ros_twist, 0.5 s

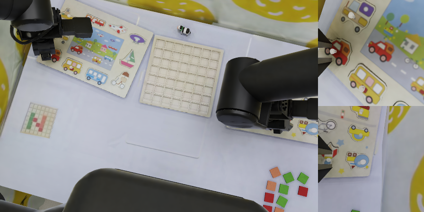R 314 -298 78, 8 -62 -78, -99 -13 0, 16. L 336 421 37, -14 27 -95, -89 -46 0, 16. Camera 149 20 821, 15 4 -99, 26 -97 0

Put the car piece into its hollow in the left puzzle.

right_twist: {linear: {x: 0.000, y: 0.000, z: 0.000}, angular: {x: 0.00, y: 0.00, z: 0.00}}
right_gripper: {position: 0.017}
left_twist: {linear: {x: -0.015, y: -0.046, z: 0.073}, angular: {x: 0.00, y: 0.00, z: 0.00}}
left_gripper: {position: 0.017}
